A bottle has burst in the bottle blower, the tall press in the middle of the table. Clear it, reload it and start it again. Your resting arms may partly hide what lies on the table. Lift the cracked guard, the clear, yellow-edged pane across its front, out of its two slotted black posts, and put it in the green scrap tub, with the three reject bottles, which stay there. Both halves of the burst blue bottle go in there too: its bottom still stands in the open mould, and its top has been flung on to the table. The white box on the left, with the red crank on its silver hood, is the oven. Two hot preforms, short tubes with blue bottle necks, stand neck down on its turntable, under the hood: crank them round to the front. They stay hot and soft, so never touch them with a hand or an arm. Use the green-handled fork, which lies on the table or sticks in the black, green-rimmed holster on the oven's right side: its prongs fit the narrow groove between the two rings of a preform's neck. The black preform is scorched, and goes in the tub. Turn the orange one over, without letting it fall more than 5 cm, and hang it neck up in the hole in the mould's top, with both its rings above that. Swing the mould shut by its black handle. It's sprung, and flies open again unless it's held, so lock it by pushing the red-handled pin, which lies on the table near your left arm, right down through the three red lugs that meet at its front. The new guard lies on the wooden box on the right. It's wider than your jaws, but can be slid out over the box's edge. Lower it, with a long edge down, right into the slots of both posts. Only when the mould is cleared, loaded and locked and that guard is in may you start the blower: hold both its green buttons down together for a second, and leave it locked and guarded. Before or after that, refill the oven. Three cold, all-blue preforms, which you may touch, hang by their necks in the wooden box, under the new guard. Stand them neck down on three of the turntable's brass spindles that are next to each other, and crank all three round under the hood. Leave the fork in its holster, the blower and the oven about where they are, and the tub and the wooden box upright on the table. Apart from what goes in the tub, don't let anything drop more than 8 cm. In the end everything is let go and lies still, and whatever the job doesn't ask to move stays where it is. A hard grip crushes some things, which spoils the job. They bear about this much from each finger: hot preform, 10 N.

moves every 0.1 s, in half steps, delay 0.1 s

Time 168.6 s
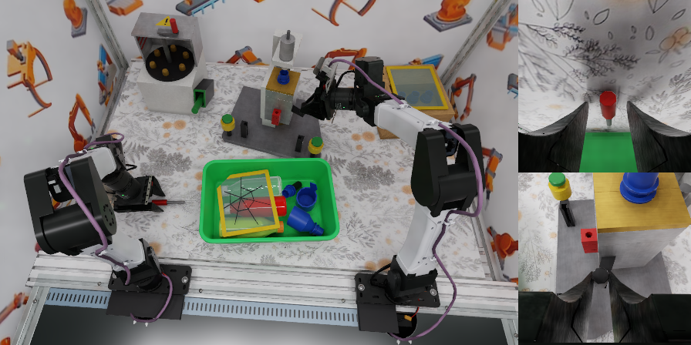C562 R532675396413535535538501593017 L432713334515599502496499600044

R488504503 L499504502
R488504503 L499504502
R488504503 L499504502
R488504503 L496504501
R488504503 L496504501
R488504503 L496504501
R488504503 L498504500
R488504503 L498504500
R488504503 L499504502
R488504503 L496504501500498502462
R488504503 L496504501500498502462
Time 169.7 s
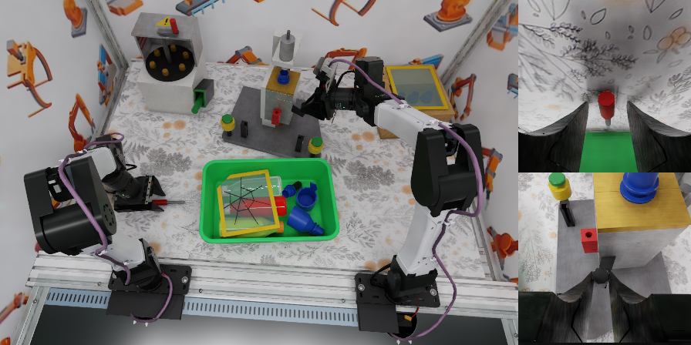C562 R532675396413535535538501593017 L432713335515599502496498600036

R488504503 L496504501499498502478
R488504503 L495502497497500505492
R488504503 L495502497497498505492
R488504503 L493502497499498504492
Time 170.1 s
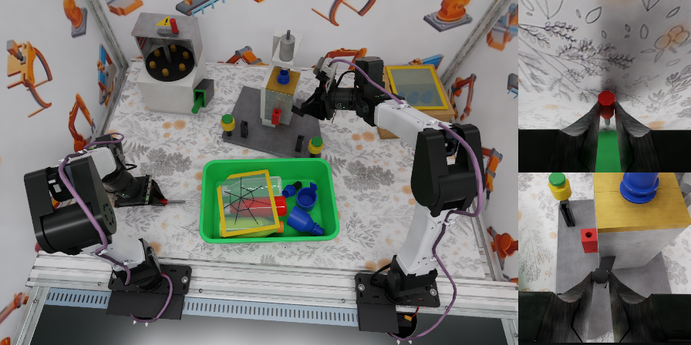C562 R532675396413535535538501593017 L433713335516599503496497600016

R488504503 L499500488494498501490
R488504503 L503498477490498500490
R488504503 L505464470485498499490
R488504503 L507432461483498498490
R488504503 L504400466485498499490
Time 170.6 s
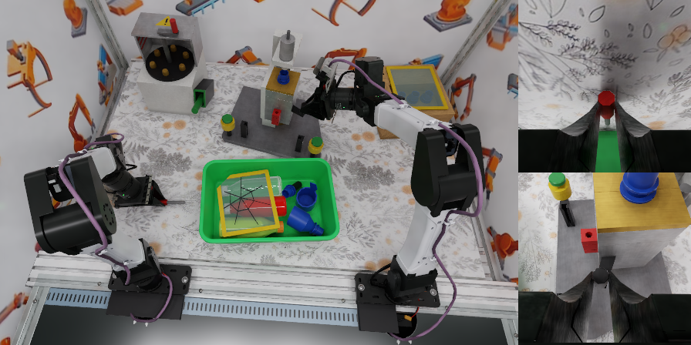C562 R532675396413535535538501593017 L433712334517599501496500600016

R488504503 L494376485495500505490
R488504503 L499378504507504511490
R488504503 L507392511511508514490
R488504503 L526412515519516518490
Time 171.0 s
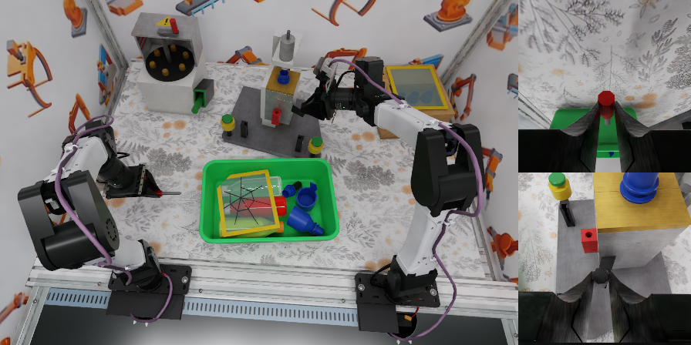C562 R532675396413535535538501593017 L433698336515599504497497600016

R488504503 L542422521524522523490
R488504503 L547426526531526526490
R488504503 L545426533533524529490
R488504503 L538426539538522530490
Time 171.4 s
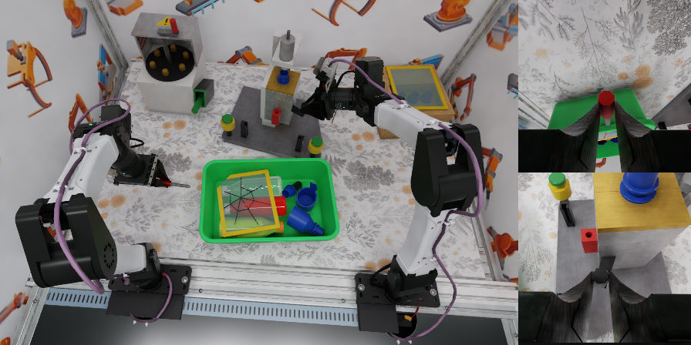C562 R532675396413535535538501593017 L441689340509599514513485598016

R488504503 L536424547542520531490
R488504503 L533422554546520532490
R488504503 L535418562550520531490
R488504503 L536416566554520531490
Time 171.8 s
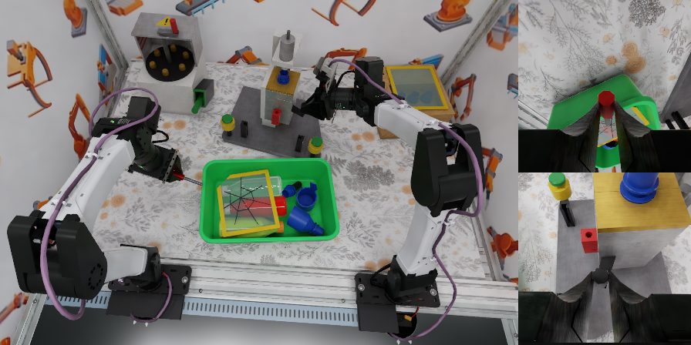C562 R532675396413535535538501593017 L451683343500597525533476591016

R488504503 L536414568556520528490
R488504503 L538414567558520528490
R488504503 L539414569557520526490
R488504503 L541418571559522525490
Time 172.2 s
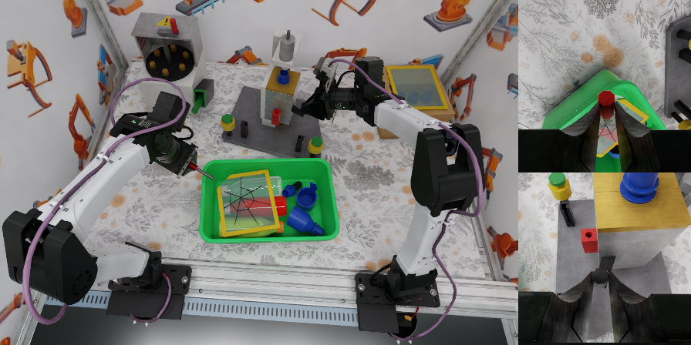C562 R532675396413535535538501593017 L461678349494590544553465577016

R488504503 L542422574559522525490
R488504503 L544428576561524525490
R488504503 L547432577561524525490
R488504503 L547434577561524525490
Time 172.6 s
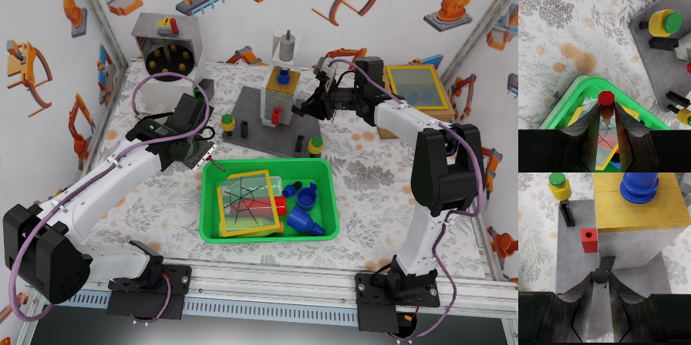C562 R532675396413535535538501593017 L469673355495579560566457562016

R488504503 L548440575560524527490
R488504503 L551436577561522525490
R488504503 L553430578563522522490
R488504503 L557422577566522520490
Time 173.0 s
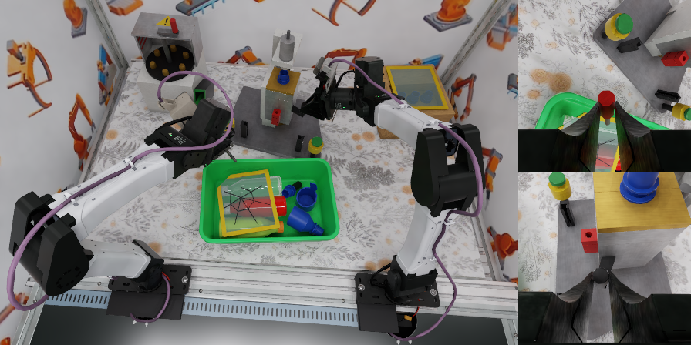C562 R532675396413535535538501593017 L478671363499565576580455540016

R488504503 L558416575566522518490
R488504503 L565416567563524516490
R488504503 L568416562561528515490
R488504503 L566418557561528517490
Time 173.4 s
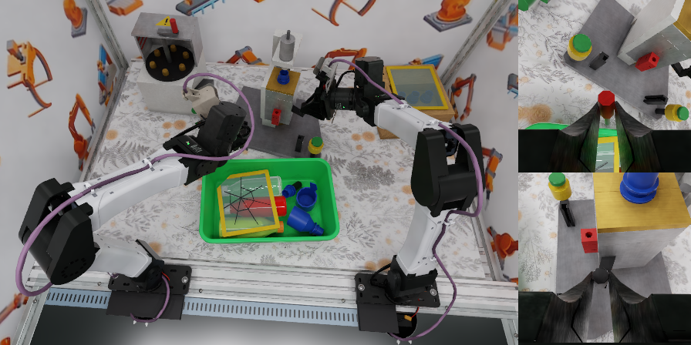C562 R532675396413535535538501593017 L488668370507547588589458515016

R488504503 L563420551559530517490
R488504503 L565420549560530519490
R488504503 L568418546559532517490
R488504503 L572418543559534517490
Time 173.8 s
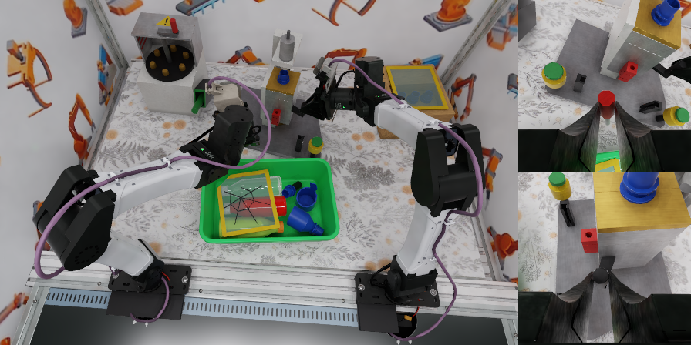C562 R532675396413535535538501593017 L497667377517532593595469493016

R488504503 L573420539559536517490
R488504503 L570424537555534518490
R488504503 L566428536554534518490
R488504503 L559436544546526514490
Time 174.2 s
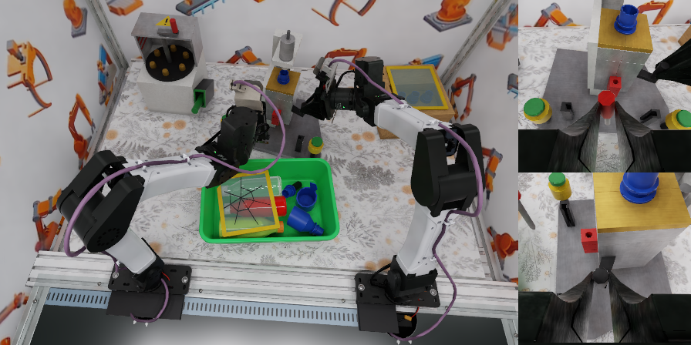C562 R532675396413535535538501593017 L506667383530519593595486472016

R488504503 L551438552541520509490
R488504503 L537426547535512500490
R488504503 L528418549529506493490
R488504503 L516414552526500488490
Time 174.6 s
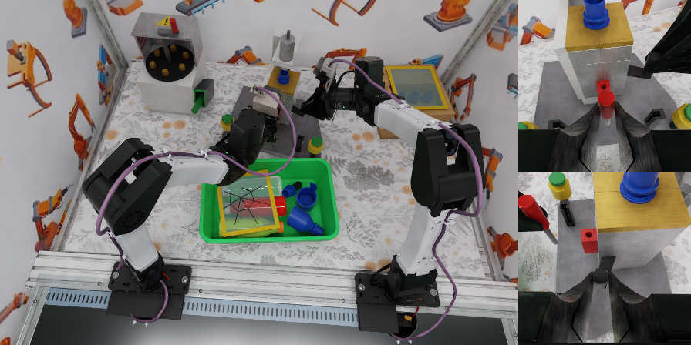C562 R532675396413535535538501593017 L513672386539517590592500460016

R488504503 L513422557524496486490
R488504503 L509432547520496489490
R488504503 L507434541520498489490
R488504503 L509430539520498487490
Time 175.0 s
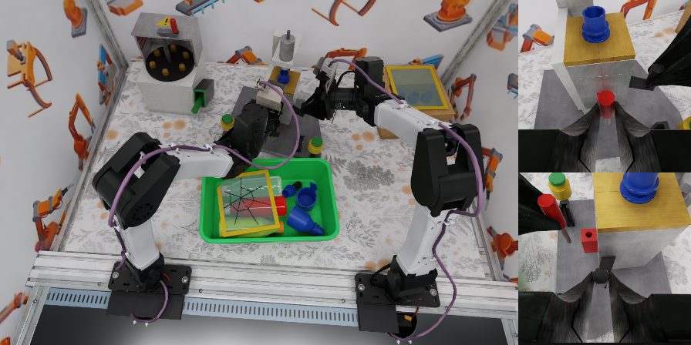C562 R532675396413535535538501593017 L515672391539516591592501460016

R488504503 L509426541520498487490
R488504503 L509428539520498487490
R488504503 L507424537520498487490
R488504503 L505422538520496487490
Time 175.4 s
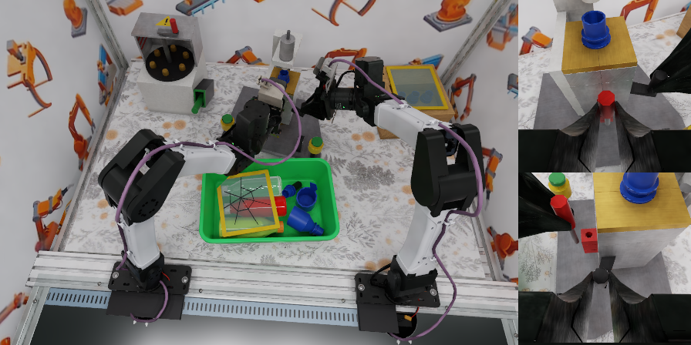C562 R532675396413535535538501593017 L515672394539516591592501461016

R488504503 L504422534520496487490
R488504503 L502424528520496487490
R488504503 L502426526520496487490
R488504503 L502426526520496487490
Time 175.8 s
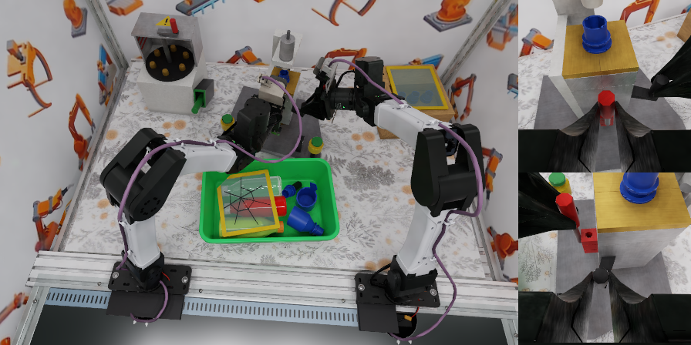C562 R532675396413535535538501593017 L516672395539515591592501461016

R488504503 L502424526520496487490
R488504503 L502424526520496487490
R488504503 L502424524520498487490
R488504503 L500426525522498487490
R488504503 L499426523521496485490
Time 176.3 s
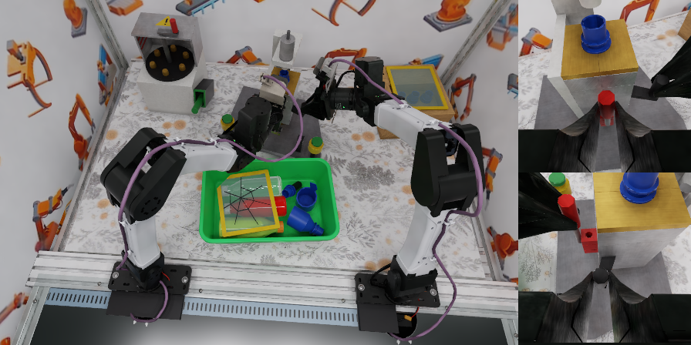C562 R532675396413535535538501593017 L516672395539516591592502460016

R488504503 L499426523521496485490
R488504503 L499426523521496485490
R488504503 L499426523521496485490
R488504503 L499426523521496485490
R488504503 L499426523521496483490
R488504503 L499426523521496483490
R488504503 L499426523521496483490
R488504503 L499426523521496483490
R488504503 L500500500500500500490
R488504503
R488504503
R488504503
R488504503 L495496495
R488504503 L493496489499500502490
R488504503 L491486488
R488504503 L488478484496500501490
R488504503 L489464486
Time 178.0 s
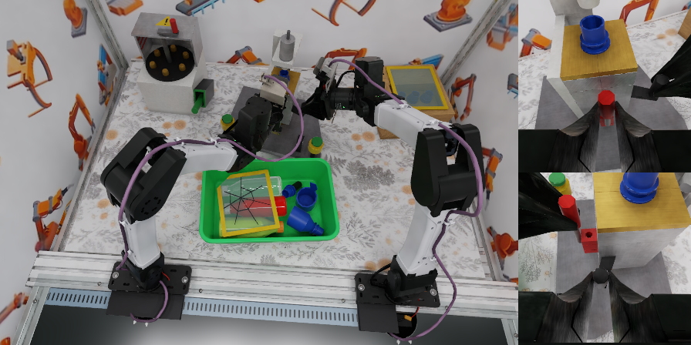C562 R532675396413535535538501593017 L516672395539517591592502460016

R488504503 L490448490497500497490
R488504503 L490434494499500494490
R488504503 L493430497500500492490
R488504503 L496444499500502492490
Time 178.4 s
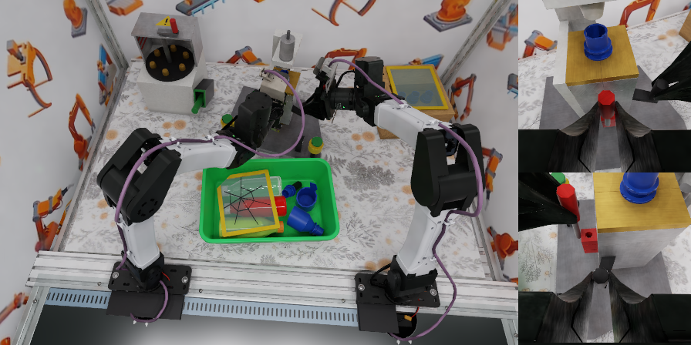C562 R532675396413535535538501593017 L516669396539519590592503460016

R488504503 L499454504504500489490
R488504503 L497460503504500489490
R488504503 L499472502502500491490
R488504503 L505480503502502491490
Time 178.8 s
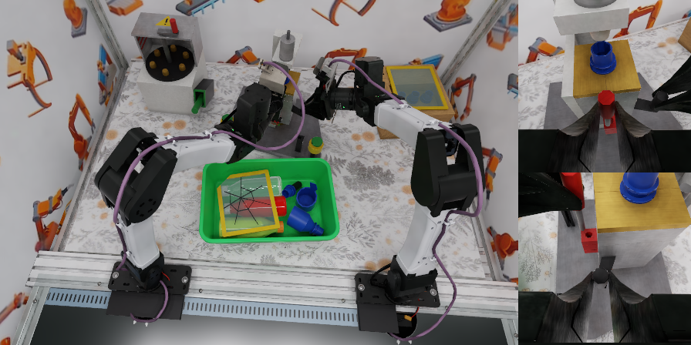C562 R532675396413535535538501593017 L515665398538517591592502461016

R488504503 L507484503501502494490
R488504503 L507492503501502494490
R488504503 L504498501
R488504503 L503506497
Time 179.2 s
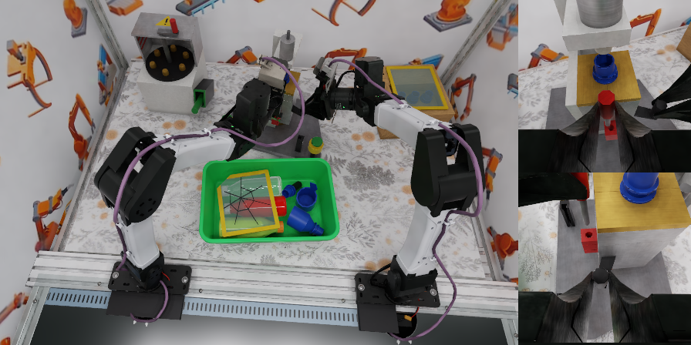C562 R532675396413535535538501593017 L516662399538514591592501461016

R488504503 L503508497
R488504503 L505508495
R488504503 L507506494
R488504503 L507506494
R488504503 L505506495
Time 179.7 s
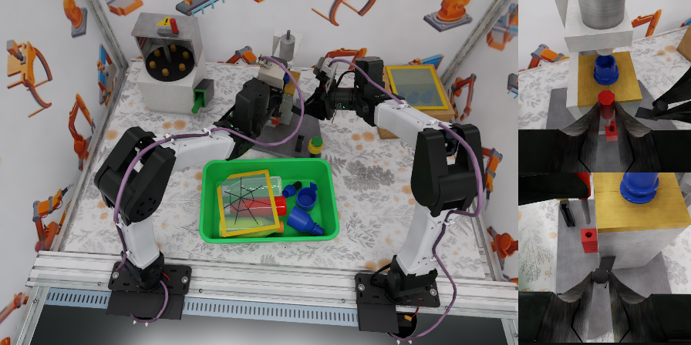C562 R532675396413535535538501593017 L515662400538514591592501461016

R488504503 L505506495
R488504503 L503506495
R488504503 L503508495
R488504503 L501506498
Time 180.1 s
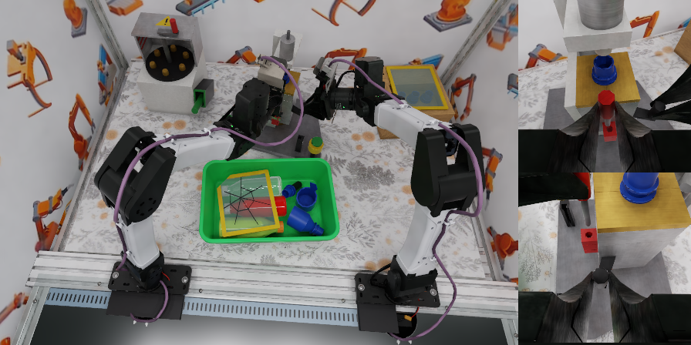C562 R532675396413535535538501593017 L516662399539514591592499461016

R488504503 L501508496
R488504503 L501508496
R488504503 L501506498
R488504503 L500506498
R488504503 L498506499
R488504503 L498506499
R488504503 L498506499
R488504503 L500506498
R488504503 L498506499
R488504503 L498504499
R488504503
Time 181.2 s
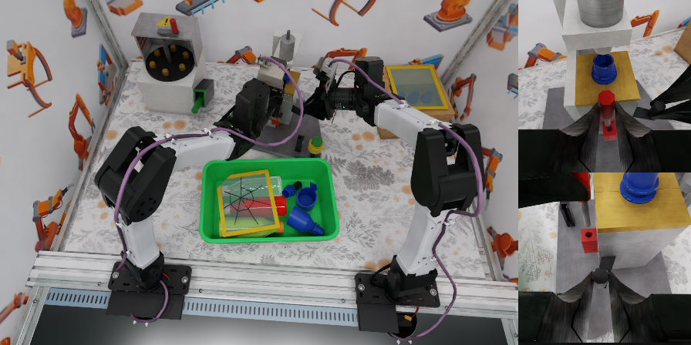C562 R532675396413535535538501593017 L516663399539514591592499461016

R488504503
R488504503
R488504503 L500502500498498500508
R488504503 L502506500
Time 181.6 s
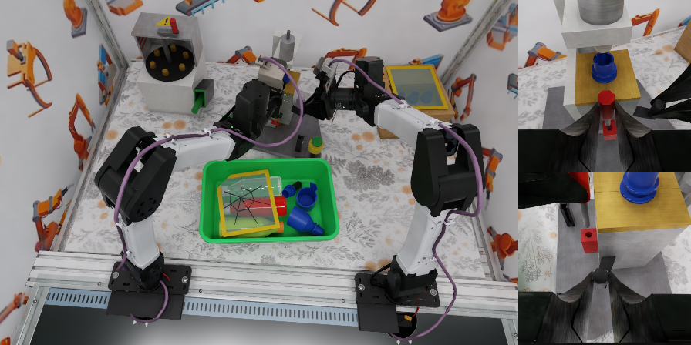C562 R532675396413535535538501593017 L516663399539514591592499461016

R488504503 L502510501499498502500
R488504503 L502516501497498503500
R488504503 L503518503
R488504503 L504518501497498503500
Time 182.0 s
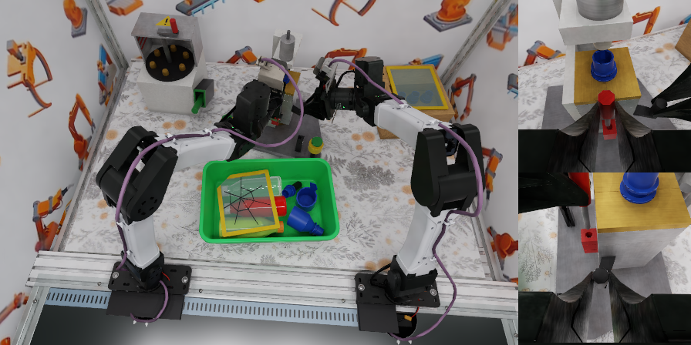C562 R532675396413535535538501593017 L516665399539516591592499461016

R488504503 L504518501
R488504503 L504516501497500503500
R488504503 L504512501
R488504503 L504514501497498503500
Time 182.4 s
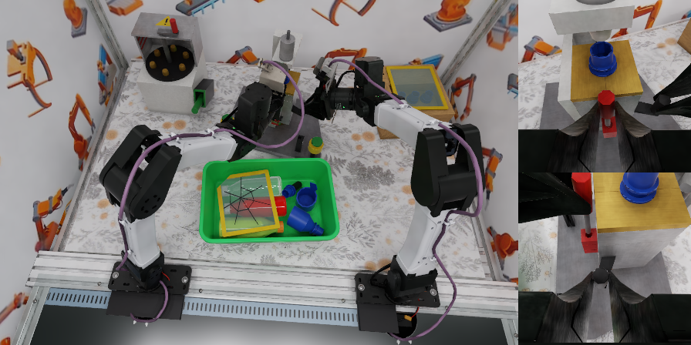C562 R532675396413535535538501593017 L516667400539517590592500461016

R488504503 L504516501
R488504503 L504516501
R488504503 L502514501
R488504503 L502510501497498503500
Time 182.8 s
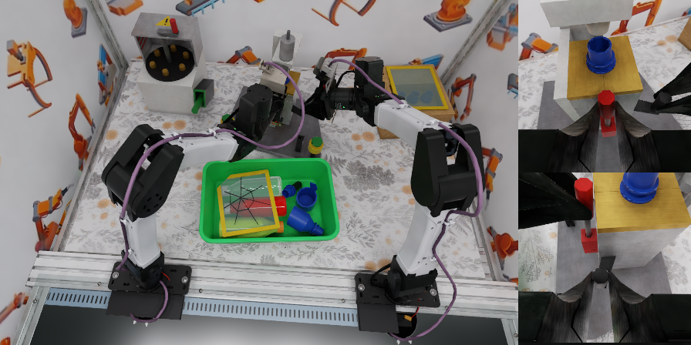C562 R532675396413535535538501593017 L517669400539519590592500460016

R488504503 L500506500
R488504503 L500502500
R488504503
R488504503
R488504503
R488504503
R488504503
R488504503
R488504503
R488504503
R488504503
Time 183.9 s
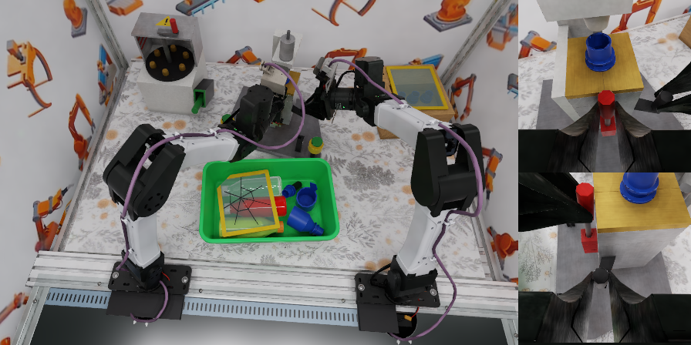C562 R532675396413535535538501593017 L517670400539519590592500460016

R488504503
R488504503
R488504503
R488504503
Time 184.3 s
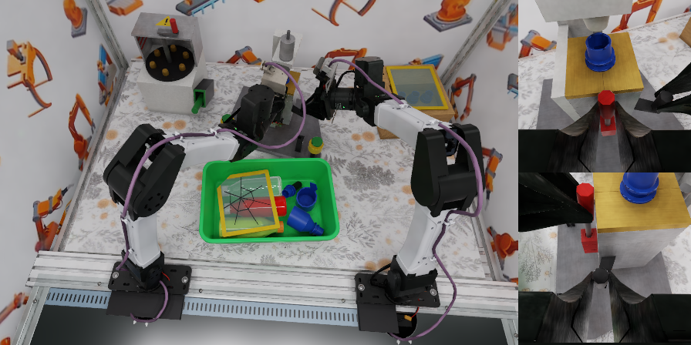C562 R532675396413535535538501593017 L517670400538520590592500461016

R488504503
R488504503 L500502498
R488504503 L498502499
R488504503 L497510497499500502500
R488504503 L494516493
R488504503 L494528493497500505500
R488504503 L494540493494500508500
R488504503 L496550493492500508500
R488504503 L494552493492502508500
R488504503 L494546493494502508500
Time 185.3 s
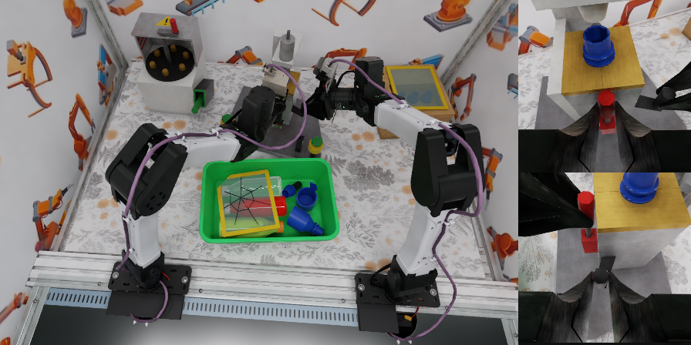C562 R532675396413535535538501593017 L517673400538522590592501461016

R488504503 L494538493495502505500
R488504503 L494540493495502505500
R488504503 L494546493494502508500
R488504503 L494548493494502508500
R488504503 L494552493492502508500
R488504503 L494554493492502508500
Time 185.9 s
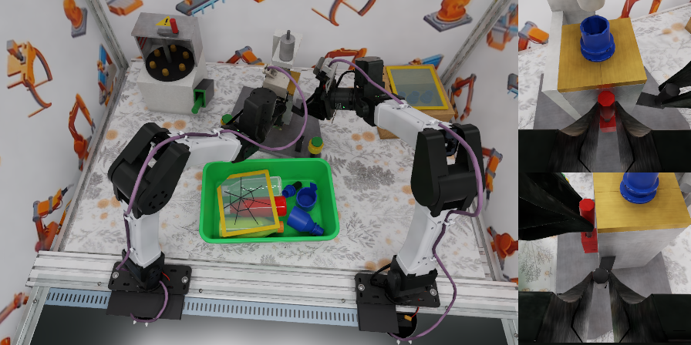C562 R532675396413535535538501593017 L517674400537523590592501461016

R488504503 L494554493492502508500
R488504503 L494554493492502508500
R488504503 L494554493492502508500
R488504503 L494554493492502508500
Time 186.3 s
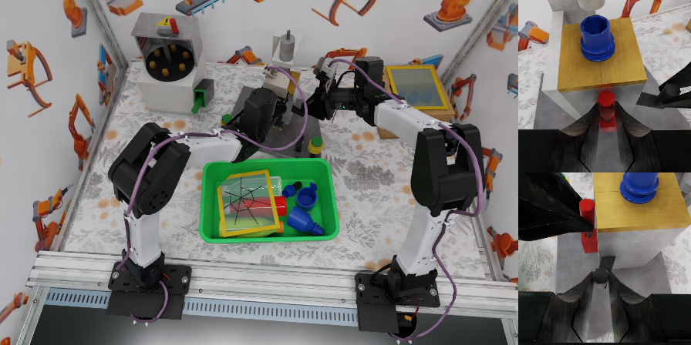C562 R532675396413535535538501593017 L517674400537523590592501462016

R488504503 L494554493492502508500
R488504503 L494552493492504508500
R488504503 L492552494492504508500
R488504503 L492552494492504508500
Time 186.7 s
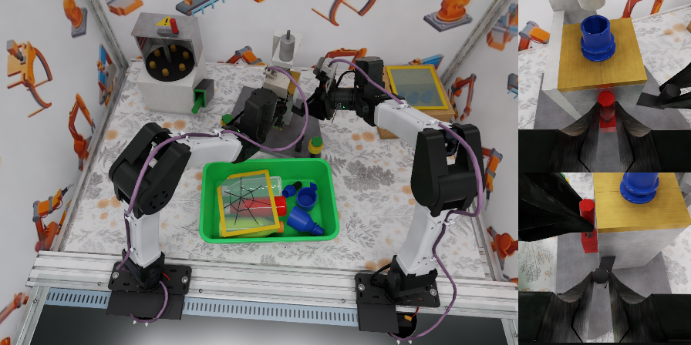C562 R532675396413535535538501593017 L517674400536523590593502462016

R488504503 L492552494492504508500
R488504503 L492552494492504508500
R488504503 L492552494492504508500
R488504503 L492552494492504508500
R488504503 L492552494492504508500
R488504503 L500500500500500500500
R488504503
R488504503
R488504503
R488504503 L504496499501502498500
R488504503 L506490501505504495500
R488504503 L505490497506506492500
R488504503 L505488495510506490500
R488504503 L503492493510506490500
R488504503 L502494491510508490500
R488504503 L500492492510506490500
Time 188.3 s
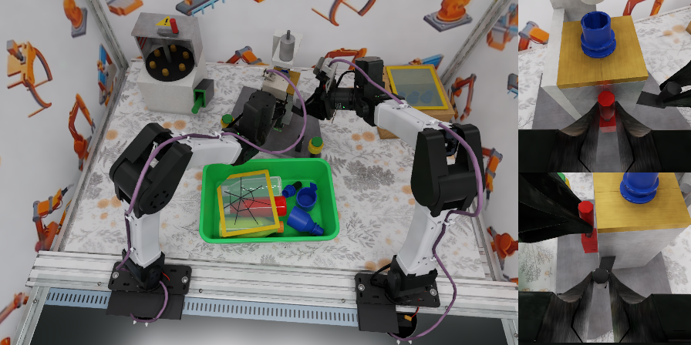C562 R532675396413535535538501593017 L517675399537521591593501462016

R488504503 L498492492508506492500
R488504503 L499496494505506495500
R488504503 L499500496503504495500
R488504503 L499506496503506495500
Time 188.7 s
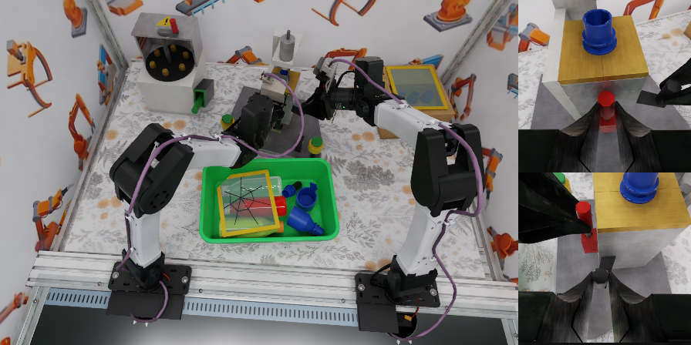C562 R532675396413535535538501593017 L516676399537518591593500462016

R488504503 L501510496505506495500
R488504503 L501514496505506495500
R488504503 L501514498505506495500
R488504503 L501506498505506495500
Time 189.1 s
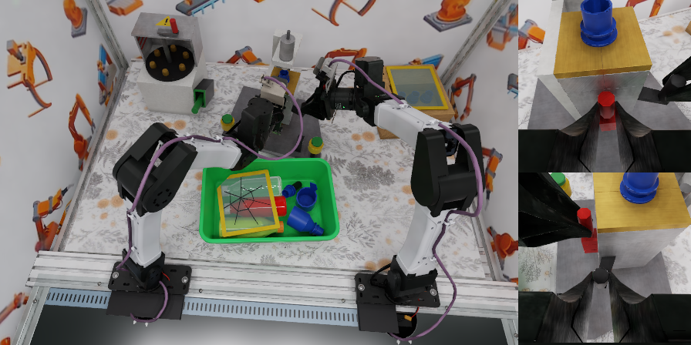C562 R532675396413535535538501593017 L516679399537518591593500462016

R488504503 L501502498505506495500
R488504503 L499500496505506495500
R488504503 L501504496505504495500
R488504503 L499510496503504497500
